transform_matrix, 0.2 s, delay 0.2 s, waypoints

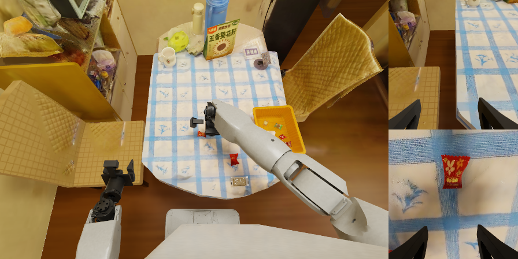R 542 -27 72, 1 -1 -100, 100 -3 1, 51. L 348 344 188, 89 0 -47, 0 -100 0, 61. Base. Head 0 66. Camera 161 59 959, 40 0 -92, 0 -100 0
right matrix: 0.027 1.000 0.008 0.542 1.000 -0.027 -0.011 -0.027 -0.011 0.008 -1.000 0.072; gripper: 0.051
left matrix: 0.465 0.003 0.885 0.348 0.001 -1.000 0.003 0.344 0.885 0.000 -0.465 0.188; gripper: 0.061
base: 0.000 0.000 0.000
head: 0.000 1.159

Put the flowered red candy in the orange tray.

right matrix: 0.027 1.000 0.008 0.544 1.000 -0.027 -0.011 0.000 -0.011 0.008 -1.000 0.069; gripper: 0.052
left matrix: 0.466 0.005 0.885 0.348 -0.002 -1.000 0.007 0.344 0.885 -0.006 -0.466 0.188
base: -0.001 -0.001 0.000
head: 0.000 1.160
